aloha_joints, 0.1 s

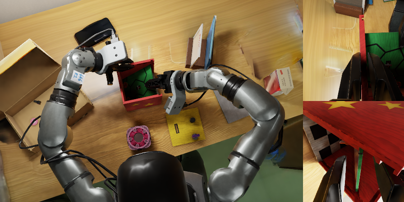R joints -91 -59 96 7 -24 -33 5, 307 -24 96, 18 71 -68, -4 70 71, 31. L joints -92 45 -77 40 -54 9 -65, 367 30 135, 5 -77 -64, -100 -6 -1, 7. Camera 97 10 942, 19 -3 -98, -15 -99 0
[-1.608, 0.780, -1.352, 0.692, -0.947, 0.155, -1.141, 0.09, -1.592, -1.023, 1.668, 0.114, -0.424, -0.570, 0.091, 0.37]

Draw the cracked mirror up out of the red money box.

[-1.599, 0.779, -1.359, 0.686, -0.944, 0.160, -1.135, 0.00, -1.580, -0.985, 1.669, 0.137, -0.432, -0.543, 0.092, 0.36]
